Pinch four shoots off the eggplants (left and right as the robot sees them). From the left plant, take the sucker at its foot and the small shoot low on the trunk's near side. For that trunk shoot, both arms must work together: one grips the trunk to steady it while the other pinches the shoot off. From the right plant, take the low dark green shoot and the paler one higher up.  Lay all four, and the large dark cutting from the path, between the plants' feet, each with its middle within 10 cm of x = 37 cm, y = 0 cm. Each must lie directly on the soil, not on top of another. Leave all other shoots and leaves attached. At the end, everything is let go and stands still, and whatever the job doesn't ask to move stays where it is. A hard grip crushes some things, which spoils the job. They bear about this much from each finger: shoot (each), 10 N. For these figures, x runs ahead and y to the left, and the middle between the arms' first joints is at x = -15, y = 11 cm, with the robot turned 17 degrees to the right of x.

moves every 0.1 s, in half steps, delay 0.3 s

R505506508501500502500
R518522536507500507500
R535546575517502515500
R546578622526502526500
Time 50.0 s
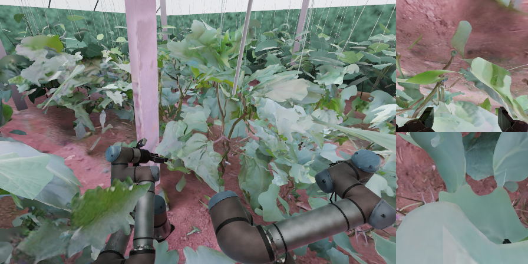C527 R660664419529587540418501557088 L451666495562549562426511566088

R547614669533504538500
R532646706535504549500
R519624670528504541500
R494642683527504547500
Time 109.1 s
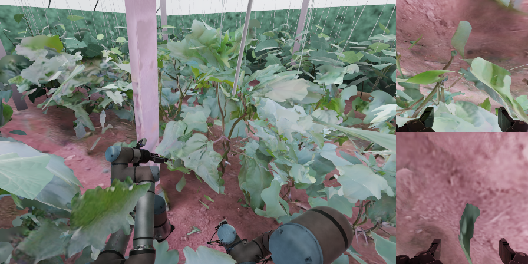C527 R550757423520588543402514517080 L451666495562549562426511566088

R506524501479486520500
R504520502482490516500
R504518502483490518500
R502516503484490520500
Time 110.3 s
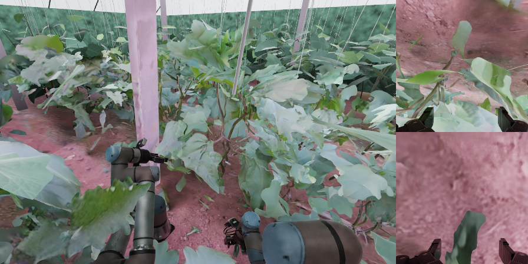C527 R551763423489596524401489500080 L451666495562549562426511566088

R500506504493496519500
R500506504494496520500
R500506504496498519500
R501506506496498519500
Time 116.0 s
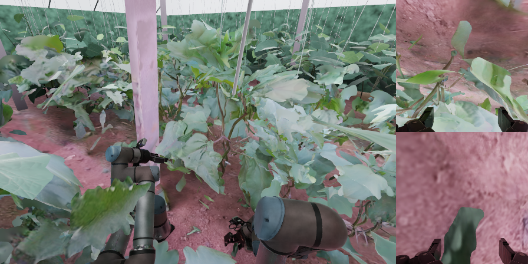C527 R545766426461591516408461498080 L451666495562549562426511566088

R493498500
R493498500
R494498501
R494498501
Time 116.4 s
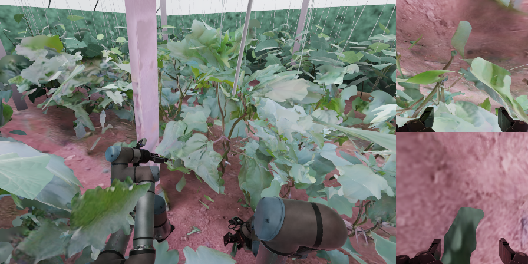C527 R545766426461591516408461498080 L451666495562549562426511566088

R494498501
R493496500
R491496501
R491496501
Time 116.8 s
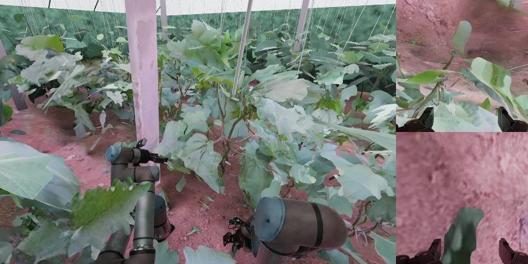C527 R544766426461591516408461498080 L451666495562549562426511566088

R500500500
R500500500
hold
hold
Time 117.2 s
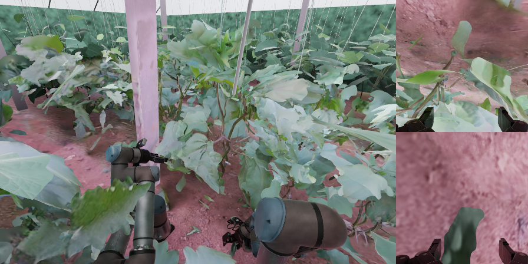C527 R543766426461591516408461498080 L451666495562549562426511566088

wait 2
R498500501
R497498499
R496496500
R493496500
R494496501
R494496501
R493496500
R491496501
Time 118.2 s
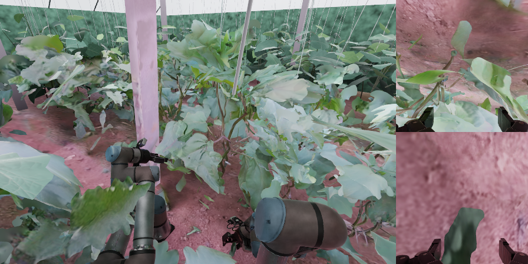C527 R543766426461591516408461498080 L451666495562549562426511566088

R491496501
R493496500
R494496501
R493496500
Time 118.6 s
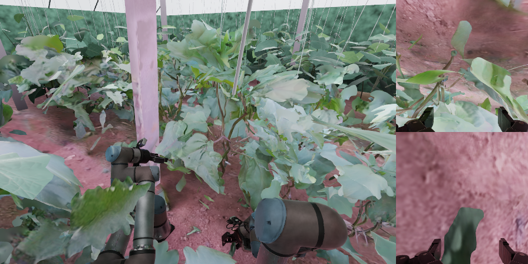C527 R542765426461591516408461498080 L451666495562549562426511566088

R491496501
R491496501
R491496501
R492498503
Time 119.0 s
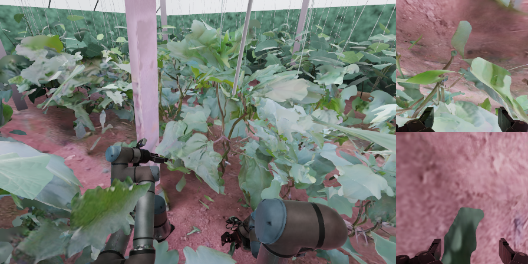C527 R541765426461591516408461498080 L451666495562549562426511566088

R492498503
R491498501
R491498501
R491498501
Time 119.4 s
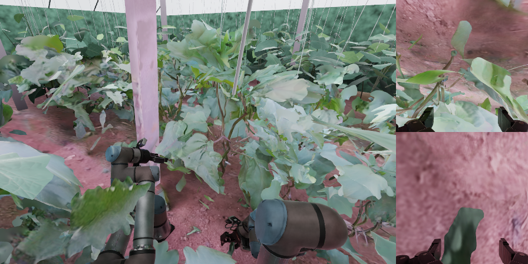C527 R540765426461591516408461498080 L451666495562549562426511566088

R491498501
R491500501
R493500500
R493500500
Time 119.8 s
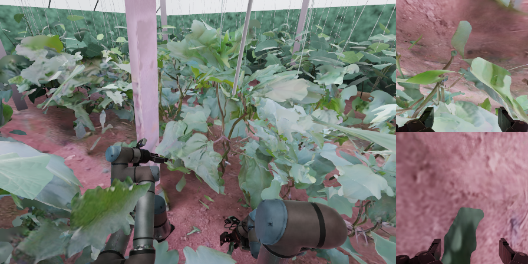C527 R539765426461591516408461498080 L451666495562549562426511566088

R493498500
R493498500
R491498501
R491498501
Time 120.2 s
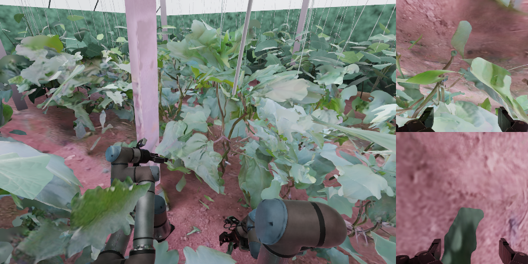C527 R539765426461591516408461498080 L451666495562549562426511566088

R491498501
R500500500
R500500500
hold
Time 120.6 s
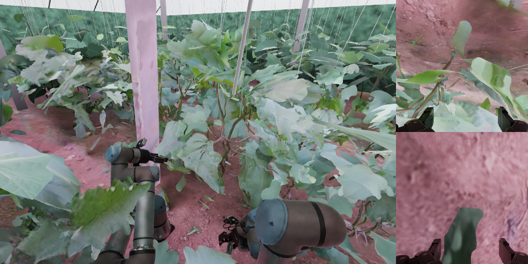C527 R538765426461591516408461498080 L451666495562549562426511566088

hold
hold
hold
hold
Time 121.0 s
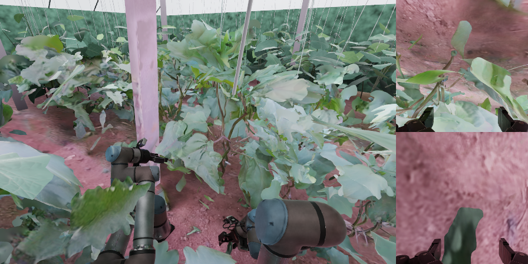C527 R538765426461591516408461497080 L451666495562549562426511566088

R502492499
R502484499
R504476500
R506470501
R505474504
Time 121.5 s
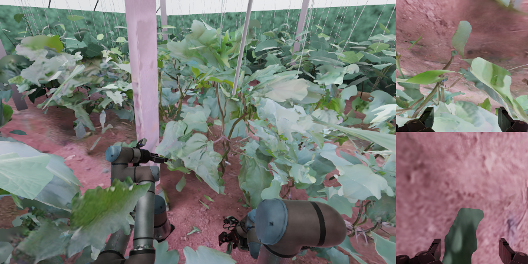C527 R538764426461591516408461497080 L451666495562549562426511566088

R502482503
R502488503
R501494502
R501496502
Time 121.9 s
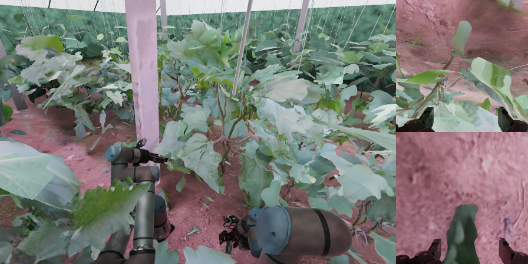C527 R538762426461591516408461497080 L451666495562549562426511566088

R499496503
hold
hold
hold
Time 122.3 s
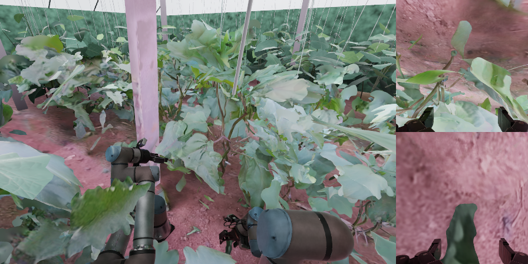C527 R539761426461591516408461497080 L451666495562549562426511566088

hold
hold
hold
R503510498496502500500
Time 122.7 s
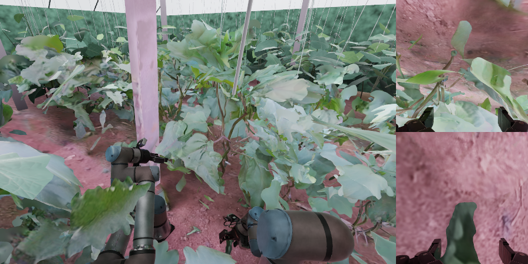C527 R538761426461591516408461497080 L451666495562549562426511566088

R508524497489504505500
R511532498485506507500
R511528498487506506500
R506520499490504504500
R504512500494502501500
R502506499
hold
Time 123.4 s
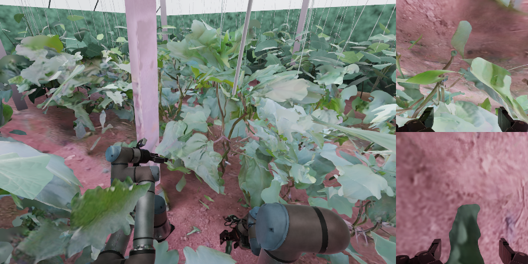C527 R539764426459591512409459501080 L451666495562549562426511566088

hold
hold
hold
hold
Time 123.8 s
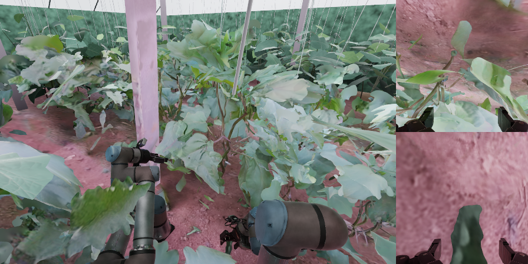C527 R539764426459591511409459502080 L451666495562549562426511566088

R501502502
R501504502
R498504501502502499500
R498504501
R498504501
R496506498
R496506498
R496506498
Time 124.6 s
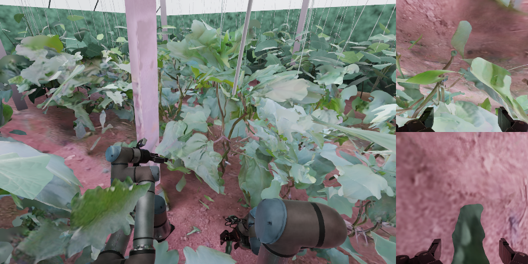C527 R540765426460591512409459503080 L451666495562549562426511566088

R496504498
R497504499
R497504499
R497504499
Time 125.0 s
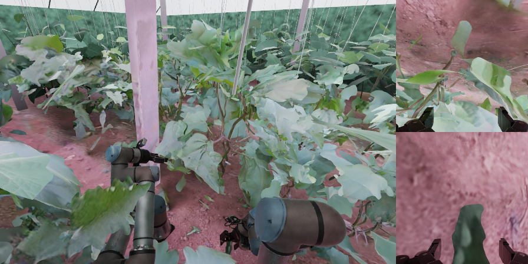C527 R539766426460591512409459503080 L451666495562549562426511566088

R497504499
R497502499
R497502499
hold
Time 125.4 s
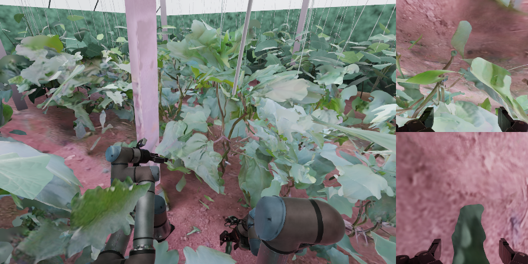C527 R539766426460591512409459503080 L451666495562549562426511566088

R500500500
hold
R502498499
R502496499
